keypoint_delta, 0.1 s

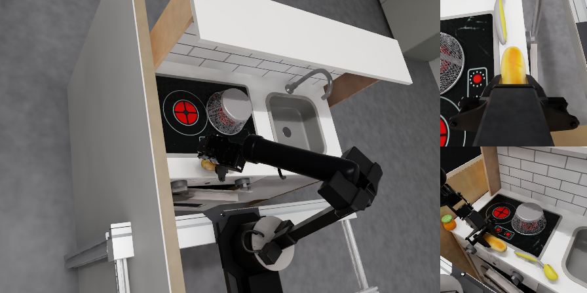R 411 668 292, 60 79 15, 12 10 -99, 32. Camera 697, 48 79 39, 86 -52 0

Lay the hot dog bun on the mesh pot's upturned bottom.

R501480503503505468495499530
